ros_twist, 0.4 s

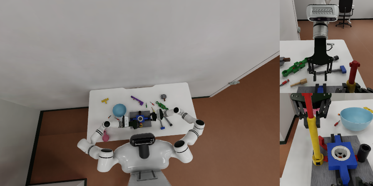R 289 -102 105, 1 70 -71, 100 -1 0, 30. L 222 8 182, -1 -87 -50, -100 2 -1, 18. Camera 74 11 1396, 36 -2 -93, -10 -100 -1

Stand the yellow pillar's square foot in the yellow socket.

right_twist: {linear: {x: 0.000, y: 0.000, z: 0.000}, angular: {x: 0.00, y: 0.00, z: 0.00}}
right_gripper: {position: 0.030}
left_twist: {linear: {x: 0.000, y: -0.001, z: -0.011}, angular: {x: 0.00, y: 0.00, z: 0.00}}
left_gripper: {position: 0.000}
